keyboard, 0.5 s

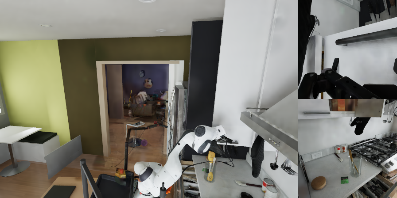R 565 530 992, 74 42 52, -57 -1 82, 90. Camera 1117, 0 22 97, 100 0 0

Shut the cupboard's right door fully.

> x1
